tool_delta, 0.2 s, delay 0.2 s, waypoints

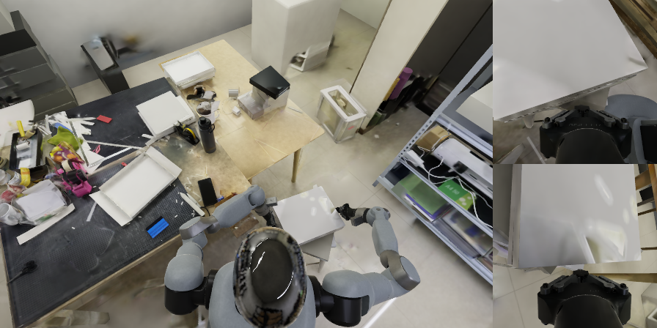R 506 1391 595, -41 77 50, -26 -62 74, 0. L 165 1392 481, 43 87 -24, -2 -25 -97, 0. Camera 1283, 0 84 55, 100 0 0

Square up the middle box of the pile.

R515490513500503500500 L510499514503500496500
